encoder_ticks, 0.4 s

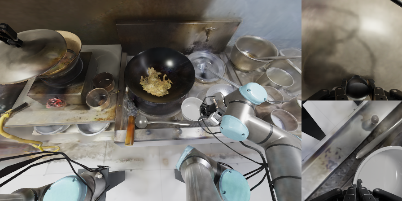R joints 55 -118 143 -116 -80 10, 313 -308 120, 12 12 -99, 70 70 17, 3. L joints 107 -82 76 -104 -96 17, 578 582 410, 35 -1 -94, 3 100 0, 41. Camera 80 4 753, 48 -3 -88, -4 -100 1
2673,700,3679,725,1134,2161,3,3260,1121,2918,865,952,2246,41

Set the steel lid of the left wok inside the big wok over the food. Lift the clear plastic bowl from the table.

2605,678,3484,952,1136,2092,0,3063,1040,3002,846,995,2122,1
